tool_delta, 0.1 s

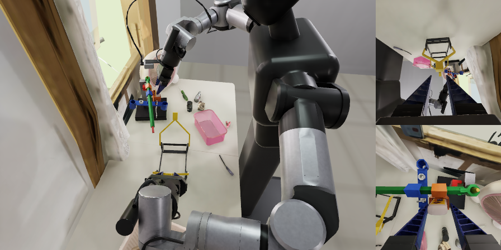R -146 632 868, -48 87 -10, -21 -1 98, 57. L -57 629 384, 1 67 74, -100 -3 4, 39. Camera 828, 1 71 70, 100 -1 0

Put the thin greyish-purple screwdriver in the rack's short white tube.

R500500500500500500501 L487478491497500515501
